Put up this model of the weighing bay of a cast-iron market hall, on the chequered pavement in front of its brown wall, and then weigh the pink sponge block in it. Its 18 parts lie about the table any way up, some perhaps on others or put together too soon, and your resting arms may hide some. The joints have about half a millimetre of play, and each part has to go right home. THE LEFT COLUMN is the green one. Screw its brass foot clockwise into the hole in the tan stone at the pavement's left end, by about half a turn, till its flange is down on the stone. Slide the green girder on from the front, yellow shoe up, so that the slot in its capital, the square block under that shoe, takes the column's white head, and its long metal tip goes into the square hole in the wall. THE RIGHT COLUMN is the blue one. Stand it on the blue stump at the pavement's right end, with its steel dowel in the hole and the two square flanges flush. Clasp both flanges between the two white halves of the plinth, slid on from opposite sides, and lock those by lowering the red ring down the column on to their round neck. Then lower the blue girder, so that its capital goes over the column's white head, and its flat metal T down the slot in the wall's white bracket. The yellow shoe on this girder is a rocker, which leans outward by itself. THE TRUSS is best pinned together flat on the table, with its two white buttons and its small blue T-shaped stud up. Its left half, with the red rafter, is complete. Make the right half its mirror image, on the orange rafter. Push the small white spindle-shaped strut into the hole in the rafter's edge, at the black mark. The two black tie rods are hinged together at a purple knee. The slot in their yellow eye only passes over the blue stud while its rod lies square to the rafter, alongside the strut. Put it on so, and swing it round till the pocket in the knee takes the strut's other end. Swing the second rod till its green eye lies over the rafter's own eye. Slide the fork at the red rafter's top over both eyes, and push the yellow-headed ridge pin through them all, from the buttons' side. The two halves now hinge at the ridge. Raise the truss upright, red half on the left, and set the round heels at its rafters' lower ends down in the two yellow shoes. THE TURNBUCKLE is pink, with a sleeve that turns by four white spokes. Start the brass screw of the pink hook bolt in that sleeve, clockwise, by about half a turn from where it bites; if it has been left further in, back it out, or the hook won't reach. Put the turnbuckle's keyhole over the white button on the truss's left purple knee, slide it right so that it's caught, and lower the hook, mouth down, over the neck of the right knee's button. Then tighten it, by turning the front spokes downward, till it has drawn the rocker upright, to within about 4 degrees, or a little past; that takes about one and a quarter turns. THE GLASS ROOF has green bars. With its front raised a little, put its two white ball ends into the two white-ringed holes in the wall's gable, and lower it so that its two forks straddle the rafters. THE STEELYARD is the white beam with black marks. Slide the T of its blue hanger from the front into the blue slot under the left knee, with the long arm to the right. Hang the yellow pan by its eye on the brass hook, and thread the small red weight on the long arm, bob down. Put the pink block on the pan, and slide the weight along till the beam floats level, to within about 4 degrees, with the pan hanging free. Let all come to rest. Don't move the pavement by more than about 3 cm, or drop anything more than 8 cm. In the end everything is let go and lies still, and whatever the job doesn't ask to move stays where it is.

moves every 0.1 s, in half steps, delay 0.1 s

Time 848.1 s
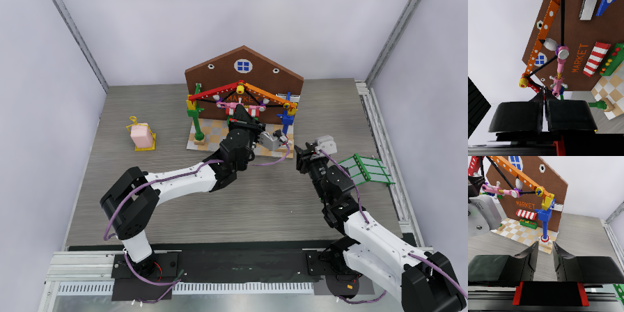C560 R547691373475499597597500525030 L501668395525500597500600500000

L499498503
hold
L502502499
L500506500
L499512498
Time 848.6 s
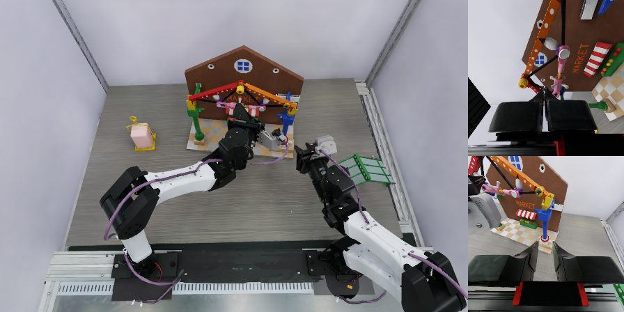C560 R547691373475499597597500525030 L501668395526500597500600500000

L499516498
L498522494
L499528492
L499532490497500505500
L499536490496500508500
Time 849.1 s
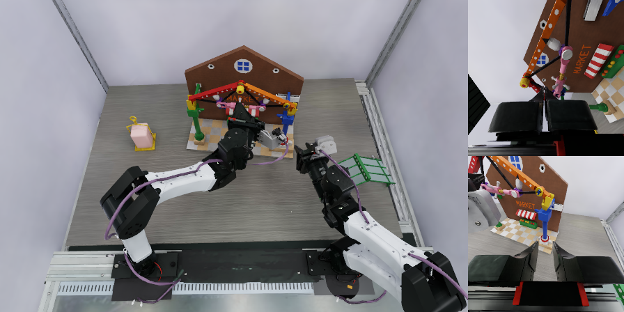C560 R547691373475499597597500525030 L501668395526498597503600502000

L499538490496500508500
L499540490496500508500
L499540490498500507500
L501540491498500507500
L502538493497498505500
